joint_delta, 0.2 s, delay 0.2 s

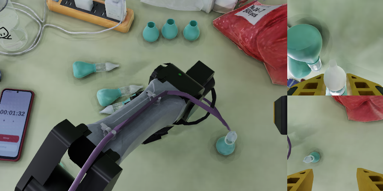R joints -9 66 72 -67 -4 -8, 265 -259 233, 50 0 -87, 1 -100 0, 48. L joints -44 125 94 -68 -27 26, 327 22 39, 22 42 -88, -91 -24 -34, 20. Camera 58 10 801, 39 -2 -92, -4 -100 0

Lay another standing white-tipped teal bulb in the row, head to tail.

R500500500500500500499 L517540530502495481494
